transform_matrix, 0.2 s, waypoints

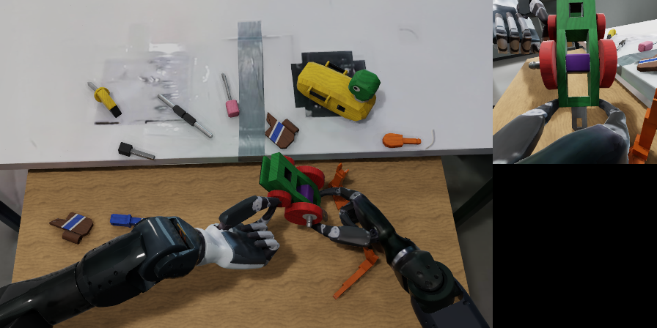R 452 -129 4, 7 98 -21, 98 -10 -15, 52, tips 0 96 172, 1 164 187, -13 98 116, -31 103 119, -51 105 116. L 434 -54 98, 82 -57 -3, -19 -22 -96, 0, tips 37 99 170, 37 122 179, 37 94 119, 53 96 115, 70 102 111. Camera 126 -17 905, 42 2 -91, 4 -100 0
right matrix: 0.166 0.984 0.066 0.452 0.194 -0.098 0.976 -0.129 0.967 -0.150 -0.207 0.004; gripper: 0.052; thumb: 0.000 0.096 0.172; index: 0.001 0.164 0.187; middle: -0.013 0.098 0.116; ring: -0.031 0.103 0.119; little: -0.051 0.105 0.116
left matrix: -0.541 -0.187 0.820 0.434 -0.791 -0.219 -0.571 -0.054 0.286 -0.958 -0.029 0.098; gripper: 0.000; thumb: 0.037 0.099 0.170; index: 0.037 0.122 0.179; middle: 0.037 0.094 0.119; ring: 0.053 0.096 0.115; little: 0.070 0.102 0.111

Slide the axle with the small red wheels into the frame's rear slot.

right matrix: 0.164 0.984 0.067 0.453 0.190 -0.098 0.977 -0.130 0.968 -0.147 -0.203 0.005; gripper: 0.002; thumb: 0.001 0.095 0.172; index: 0.001 0.163 0.187
left matrix: -0.535 -0.184 0.825 0.434 -0.794 -0.226 -0.565 -0.055 0.290 -0.957 -0.025 0.095
